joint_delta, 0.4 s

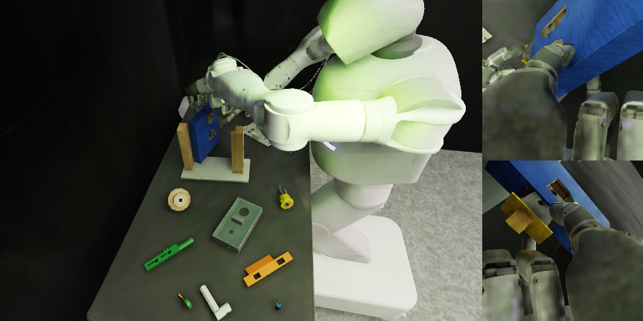R joints 48 -58 12 86 -59 -27 13, 506 -213 97, 41 76 -51, -88 47 0, 32, tips -51 -70 199, -48 -108 198, -29 -73 101, -9 -76 96, 11 -84 87. L joints 98 -4 -10 63 -91 34 -23, 549 -110 203, 14 13 -98, 93 -37 8, 26, tips -44 79 195, -45 115 195, -23 80 98, -2 81 92, 15 86 84. Camera 364 727 826, 4 -70 -72, -100 -5 0

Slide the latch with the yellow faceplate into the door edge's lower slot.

R495461506528512506509502t500500500 L500500500500500500500474t500500500i500500500
